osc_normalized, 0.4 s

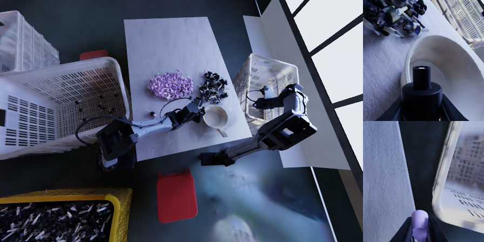R 335 -577 107, 33 4 -94, 2 -100 -3, 15. L 279 -203 113, 41 -77 -50, -55 -64 53, 29. Camera 31 -11 745, 29 -10 -95, -3 -100 9

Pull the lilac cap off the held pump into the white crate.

[0.078, -0.343, -0.067, -0.159, 0.003, -0.166, 1.00, 0.001, 0.001, -0.002, 0.007, 0.001, 0.003, 1.00]
